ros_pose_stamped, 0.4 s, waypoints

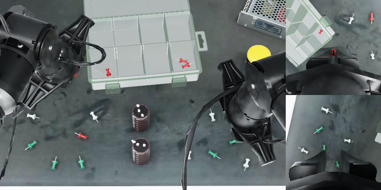R 386 -153 52, 19 8 -98, 92 34 21, 25. L 475 113 74, 36 -12 -92, -73 58 -36, 7. Camera 0 1 853, 48 -1 -88, -1 -100 0
right_pose: {position: {x: 0.3860, y: -0.1529, z: 0.0522}, orientation: {x: 0.568, y: 0.816, z: 0.087, w: 0.058}}
right_gripper: {position: 0.0250}
left_pose: {position: {x: 0.4751, y: 0.1135, z: 0.0738}, orientation: {x: -0.440, y: 0.877, z: -0.138, w: 0.137}}
left_gripper: {position: 0.0067}

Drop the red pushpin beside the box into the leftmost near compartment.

right_pose: {position: {x: 0.3739, y: -0.1587, z: 0.0422}, orientation: {x: 0.570, y: 0.817, z: 0.072, w: 0.047}}
right_gripper: {position: 0.0257}
left_pose: {position: {x: 0.4751, y: 0.1095, z: 0.0758}, orientation: {x: -0.439, y: 0.877, z: -0.141, w: 0.136}}
left_gripper: {position: 0.0000}
